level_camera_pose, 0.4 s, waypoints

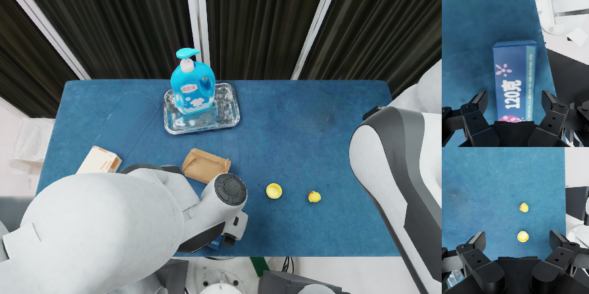R 288 545 187, 0 100 2, -11 2 -99, 85. L -70 834 65, -26 95 -16, -34 -25 -91, 72. Camera 863, -1 93 36, 100 1 0
R572636297500600502489502401085 L482709266474595484466475409072

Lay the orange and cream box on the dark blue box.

L484709267473595485469476408072
